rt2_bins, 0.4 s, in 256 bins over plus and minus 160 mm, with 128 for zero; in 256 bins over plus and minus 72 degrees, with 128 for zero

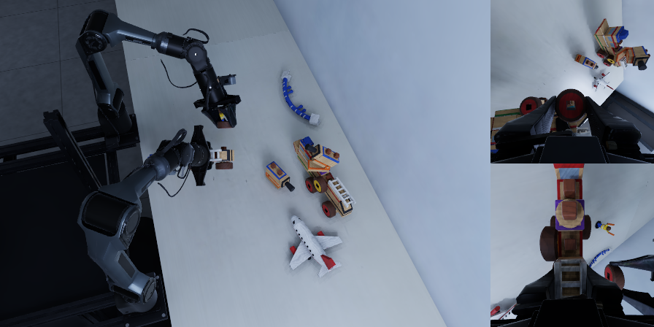R 253 17 163, 40 43 -81, 19 82 53, 31. L 325 95 204, 22 -51 -83, 65 -55 52, 51. Camera 180 -662 1129, 15 54 -83, 97 -26 0

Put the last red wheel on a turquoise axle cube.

0 128 128 128 128 128 128 208 113 111 127 125 133 130 152
